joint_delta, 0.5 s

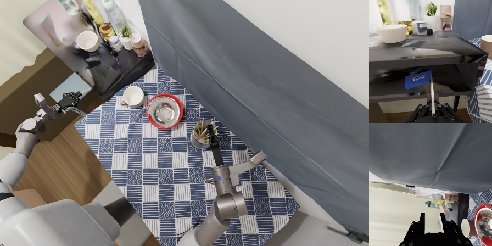R joints 31 18 -4 -92 128 47 -35, 569 -72 397, 56 83 0, 13 -9 -99, 29. L joints 33 27 -35 -70 -36 -22 -45, 319 573 67, 99 -5 -15, -5 -100 -1, 5. Camera 415 -104 997, 17 15 -97, 67 -75 0

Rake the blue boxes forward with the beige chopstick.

R500500500500500500500499 L456507511514516529557495
